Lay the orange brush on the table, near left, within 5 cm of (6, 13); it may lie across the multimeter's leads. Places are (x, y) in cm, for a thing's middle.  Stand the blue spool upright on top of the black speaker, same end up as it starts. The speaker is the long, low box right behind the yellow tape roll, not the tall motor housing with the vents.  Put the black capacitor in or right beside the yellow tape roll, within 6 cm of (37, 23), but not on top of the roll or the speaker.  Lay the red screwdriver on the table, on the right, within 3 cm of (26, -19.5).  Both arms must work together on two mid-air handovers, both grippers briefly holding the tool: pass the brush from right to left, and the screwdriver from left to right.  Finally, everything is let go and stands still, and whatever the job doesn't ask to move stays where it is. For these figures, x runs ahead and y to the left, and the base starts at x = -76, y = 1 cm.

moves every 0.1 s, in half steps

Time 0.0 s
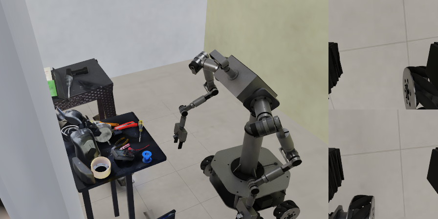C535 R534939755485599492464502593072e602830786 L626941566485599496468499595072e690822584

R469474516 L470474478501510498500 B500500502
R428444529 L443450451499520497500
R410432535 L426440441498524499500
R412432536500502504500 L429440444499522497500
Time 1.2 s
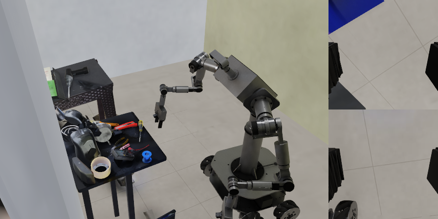C535 R493902778484599494468501595072e574831802 L588903537490599504519498598072e666824541

R430422545499504508500 L453416442500526506500
R432422545499504508500 L458416442500526506500
R432422545499504508500 L457414444500526506500
R432422545499504508500 L457412444502526507500
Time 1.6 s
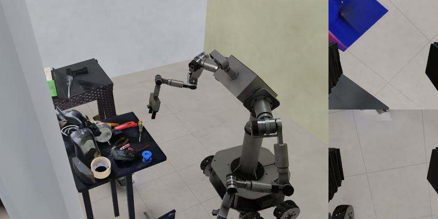C535 R480886788480598494471500596072e563828807 L580885526488599507539498592072e659817528

R435418542497504508500 L461410456502526507500
R439416537497504508500 L464408465500526506500
R445410529499506508500 L468402484502530507500
R452404521499506508500 L472398496502530505500
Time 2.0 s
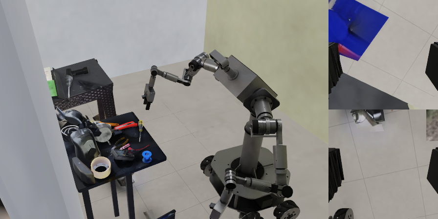C535 R471872795478597493474501597072e553824812 L574869522486598511556498583072e653810518

R457398514499506508500 L475398506502530505500
R461396507499506508500 L474396512502530505500
R462394505499504508500 L475394514502530505500
R462394505499504508500 L474394514502530505500
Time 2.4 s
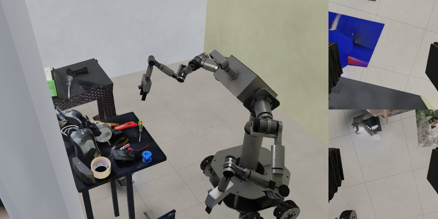C535 R464851797474596494479501598072e541817815 L570847524487598517574498568072e644800510

R462394505499506508500 L475394514504530506500
R464392504499506508500 L475394514504530506500
R465392502499506508500 L479398522504528506500
R468394501500506506500 L483400530504528506500
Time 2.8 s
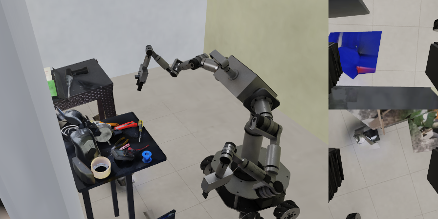C535 R457826798469595494484501599072e527805818 L566823530491597523589498546072e631788505

R476396489500506506500 L489404541504528506500
R484396479499506508500 L493406553504526506500
R494398466499504508491 L498412563507524505500
R499400457501506509491 L500414568507526505500
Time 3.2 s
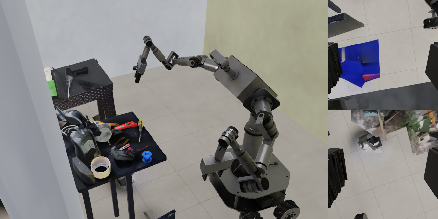C535 R455809793467594495488501599066e518792820 L566807540494596527595498530072e617785507

R501402456501506509491e495358560 L502416569507526505500
R503402456502504507493e516326568 L503416572507526505500
R510406457505504504491 L505416572507526505500
R510406457502506505492 L505416572508526503500
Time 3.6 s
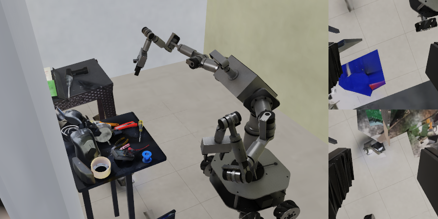C535 R456786782463593497494501600054e518757829 L569787556499595532600498508072e597777514

R509406452502504505491 L506418570508528503500
R507406452502504505493 L506418570508528503500
R507406452502506507491 L508416571508526503500
R508406450500506506493 L510416572506526502500e452426538
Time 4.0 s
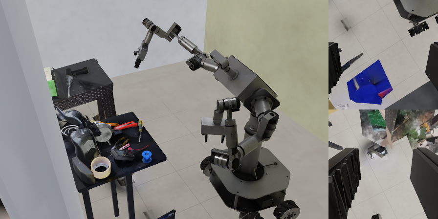C535 R458766772459591499500500600042e517735825 L571770571505593535599499488072e583765522

R505446470 L504452542504516501500e479454518
R499484491 L500488511
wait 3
B505501498
B510503496
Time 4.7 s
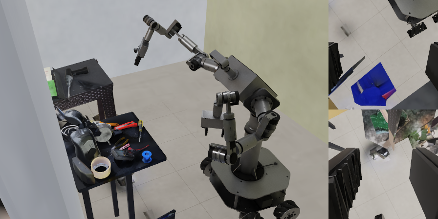C535 R458762769459591499500501600041e517730822 L571766574506593536599500483072e580759524

B515504495
B518505495
B519505494
B519505494
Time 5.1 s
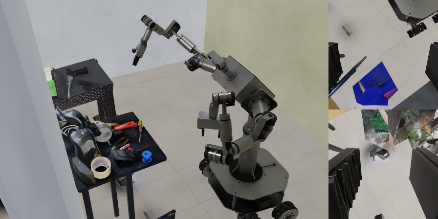C535 R455762768459591500501501600041e515730821 L566766573506593536598500483072e576759522

B519505494
B518505494
B518505494
B518505494
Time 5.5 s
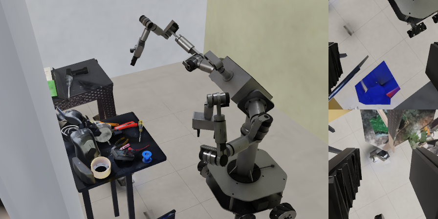C535 R451762768459591500502501600041e511730820 L560766571507593536598500481072e569759520

B519505494
B519505494
B519505494
B519505494
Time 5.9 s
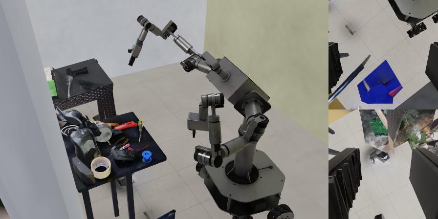C535 R448762768459591501503501600041e509730819 L554766570507593536598500480072e562759519

B518505494
B518505494
B518505494
B518505494
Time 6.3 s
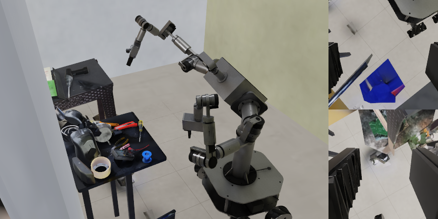C535 R445762768459591501504501600041e506730818 L549766569508593535598500479072e556759517

B519505494
B519505494
B519505494
B519505494
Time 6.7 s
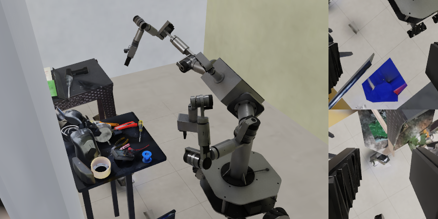C535 R441762768459591502506501600041e503730818 L543766567508593535598500478072e550759516

B518505494
B518505494
B518505494
B519504494
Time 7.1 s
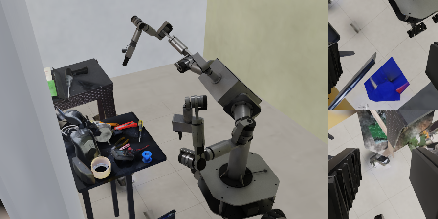C535 R438762768459591502507501600041e500730817 L538766566509593535597500477072e544759515

B519505493
B519505494
B519505494
B518505494
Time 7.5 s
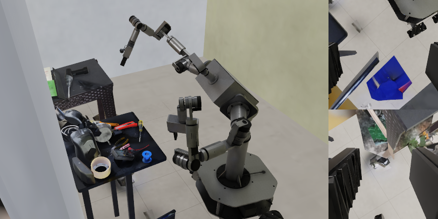C535 R435762768459591502508501600041e498730816 L532766565509593535597500476072e537759514

B518505494
B518505494
B518505494
B519505494
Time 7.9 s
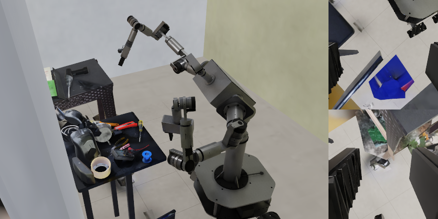C535 R431762768459591503509501600041e494730815 L525766564509593535597500474072e530759512

B519505494
B519505494
B519505494
B518505494
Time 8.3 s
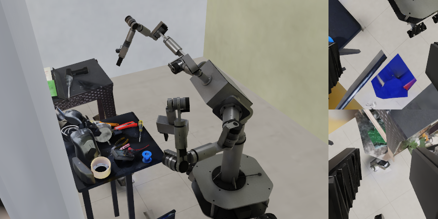C535 R427762768459591504510501599041e491730815 L519766563510593535596500473072e524759511

B518505494
B518505493
B518505493
B519505494
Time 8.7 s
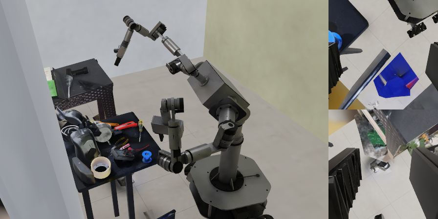C535 R424762768459591504511501599041e489730814 L514766562510593535596500472072e518759510

B519505494
B519505494
B519505494
B518505494
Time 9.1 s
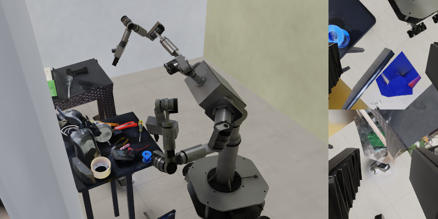C535 R420762768459591505513501599041e486730813 L507766561511593535596500471072e511759509

B518505494
B518505494
B518505494
B518505494
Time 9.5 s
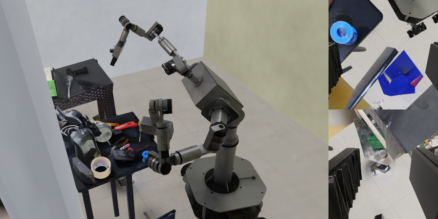C535 R417762768459591505514501599041e483730813 L502766560511593535595500470072e505759508

B519505494
B519505494
B519505494
B519505494
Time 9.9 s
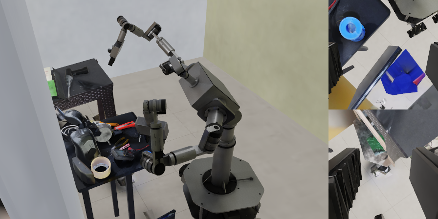C535 R414762768459591505515501599041e480730812 L496766559511593534595500469072e499759508

B513504495
B508503497
hold
hold
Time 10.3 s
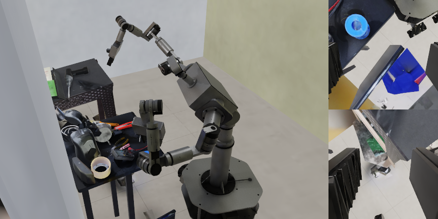C535 R412762768459591506516501599041e478730812 L493766559512593534595500468072e495759507

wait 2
L499504506e503500496
L493514523500496498500e508502489
L487532544503492496500e514502482
L480550559503492496500e521504476
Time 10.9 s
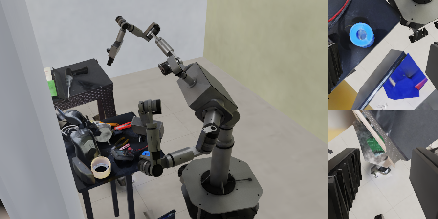C535 R412762768459591506516501599041e478730812 L491769565512592537596500471072e496759505

L473568562502494498500e524504474
L470582557500494498500e525504475
L474588550500496498500e523504476
L478584538502498500500e523506478
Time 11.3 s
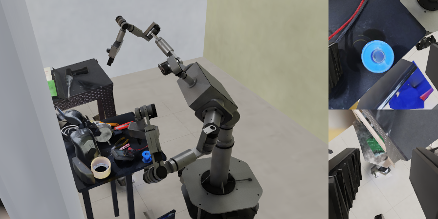C535 R412762769459591506516501599041e478730812 L485784578511591539597500474072e501760500

L485570525e518506481
L494546511e510504490
L499518504e505502495
L500504500
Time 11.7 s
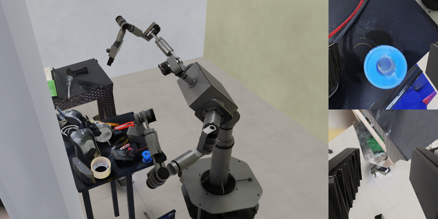C535 R412762769459591506516501599041e478730812 L483794582511591540597500474072e503761497

hold
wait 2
L500512498
L501524496
L503528495
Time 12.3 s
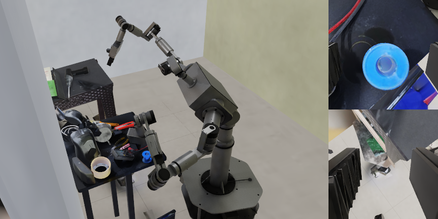C535 R412762769459591506516501599041e478730812 L483797581511591540597500474072e504762497

L503528496
L501528496
L501518496
L500518498
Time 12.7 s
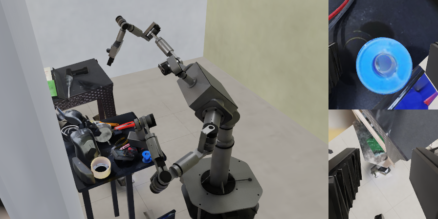C535 R412762769459591506516501599041e478730812 L484802581511591540597500474072e506764495

L500522500e504522499
L502526500e504526499
L502526502
L500516500500500498471
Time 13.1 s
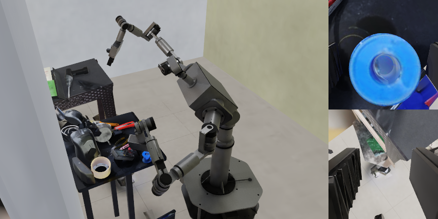C535 R412762769459591506516501599041e478730812 L484806581511591540597500474072e507768495

L500506498500500498471
L500500500500500500490
L502500500500500500492
L500500500500500500492
L500500500500500500492
L497468495500498500490
L493438493500494500490
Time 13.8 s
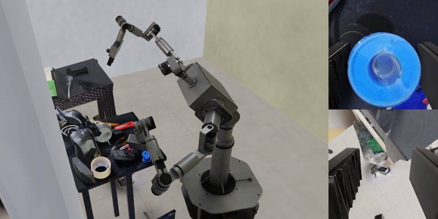C535 R412762769459591506516501599041e478730812 L483803579511591539597499476052e506766495

L477430481502484502490
L465434469502476502490
L459438459502470500490
L456442455500466500490
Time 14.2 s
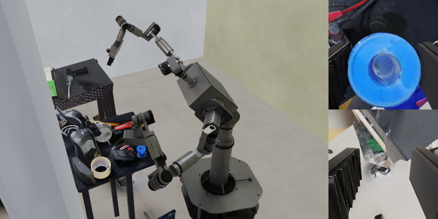C535 R412762769459591506516501599041e478730812 L476790573503591541600499494051e507761494

L454442454500466502490
L454442454502466502490
L454442452502466500490
L454444452500466500490
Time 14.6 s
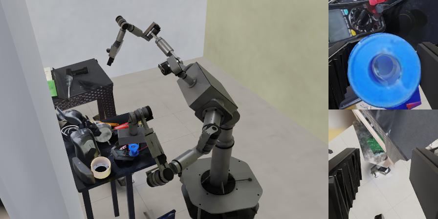C535 R412762769459591506516501599041e478730812 L468779563494591541599499517051e507757493

L473468474500480502490
L493490496
hold
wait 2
L489500502500494498490e495498503
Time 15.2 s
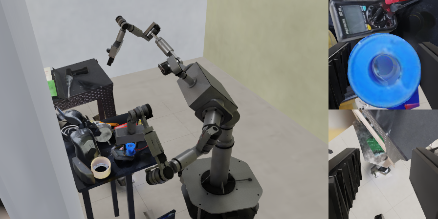C535 R412762769459591506516501599041e478730812 L464774560489591540596500527051e507754494

L460502508503480495490e485492513
L420506513504460491490e475486526
L387512512503444486490e464478540
L366518508501432486490e455472550
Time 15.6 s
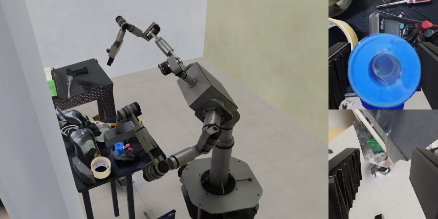C535 R412762768459591506516501599041e478730812 L448776562484591539585493552051e502752499

L354526497498424489490e454472558
L349528482495422495490e457472563
L356526467492424500490e460472566
L374518458489430506490e465476562
